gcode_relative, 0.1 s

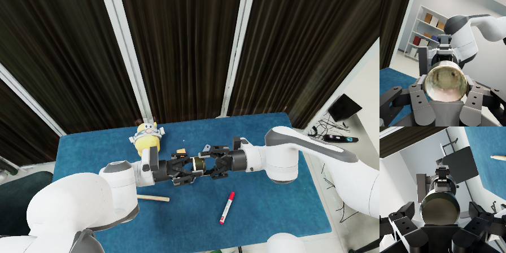R 372 -57 278, -5 100 0, -39 -2 -92, 85. L 369 -45 279, 7 -100 1, -92 -6 39, 55. Camera 66 -2 1110, 49 -3 -87, -7 -100 -1

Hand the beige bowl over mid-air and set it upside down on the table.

T1 G91 G1 X0.0 Y0.0 Z0.0 A0.0 B0.0 C0.0 S45.0
T2 G91 G1 X0.0 Y0.0 Z0.0 A0.0 B0.0 C0.0 S15.0
